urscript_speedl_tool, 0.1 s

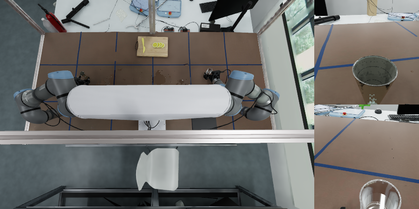R 556 1567 702, -13 61 78, 99 0 17, 88. L -714 1549 639, 16 53 83, 98 -1 -18, 88. Camera 1596, 1 97 22, 100 -1 0

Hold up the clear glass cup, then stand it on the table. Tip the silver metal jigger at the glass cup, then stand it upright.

speedl(in_tool([0.000, 0.000, 0.000, 0.00, 0.00, 0.00]), a=5) # right
rq_move(29) # right
speedl(in_tool([0.000, 0.000, 0.000, 0.00, 0.00, 0.00]), a=5) # left
rq_move(80) # left
